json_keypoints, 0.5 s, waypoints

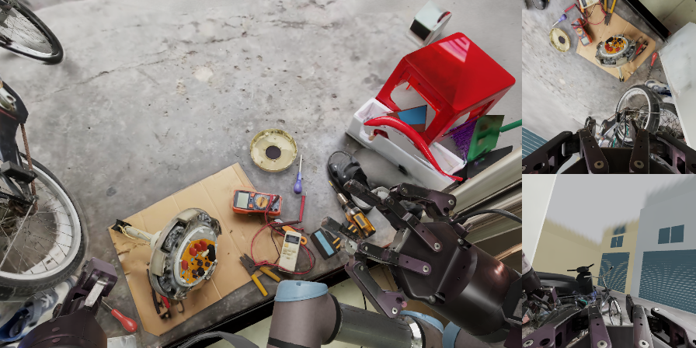R 379 -61 838, 74 66 13, 65 -75 15, 41. L 393 270 719, 62 26 -74, -64 72 -27, 57. Camera 302 50 1138, 41 -11 -91, -26 -97 0
{"right": {"points": [290.1, -140.2, 821.7, 359.0, -38.0, 833.2, 398.2, -83.5, 842.4]}, "left": {"points": [319.6, 237.8, 807.8, 368.8, 297.1, 708.1, 418.0, 242.1, 729.2]}}

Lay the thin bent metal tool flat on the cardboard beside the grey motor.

{"right": {"points": [325.9, -179.4, 676.9, 382.0, -70.3, 659.9, 423.9, -104.6, 688.3]}, "left": {"points": [319.7, 237.9, 807.8, 368.8, 297.3, 708.1, 418.1, 242.1, 729.2]}}
